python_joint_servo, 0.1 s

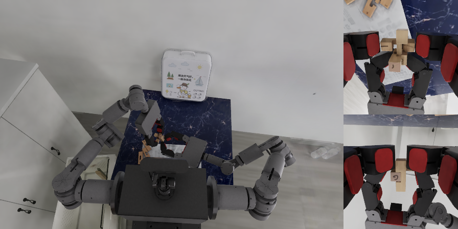R joints -31 56 133 116 103 50 -63, 393 49 143, 40 89 -20, -91 39 -11, 2. L joints -159 -105 139 -77 -60 116 -145, 403 76 170, -5 -19 -98, 92 -40 3, 46. Camera -156 -29 1333, 54 2 -84, 4 -100 1
right.servo_j([-0.539, 0.980, 2.329, 2.027, 1.804, 0.879, -1.100])
right.gripper.move(0.002)
left.servo_j([-2.777, -1.831, 2.426, -1.344, -1.046, 2.031, -2.525])
left.gripper.move(0.046)

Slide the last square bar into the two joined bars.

right.servo_j([-0.527, 0.977, 2.326, 2.031, 1.814, 0.864, -1.096])
right.gripper.move(0.000)
left.servo_j([-2.781, -1.830, 2.423, -1.352, -1.051, 2.039, -2.531])
left.gripper.move(0.035)
